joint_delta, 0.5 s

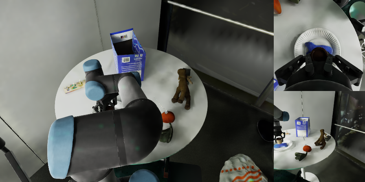R joints -159 -89 118 -107 -98 148, 336 235 60, -14 -19 -97, -80 59 0, 41. Camera -202 -4 870, 66 11 -75, 17 -99 0

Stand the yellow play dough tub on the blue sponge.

R504522517466497504460
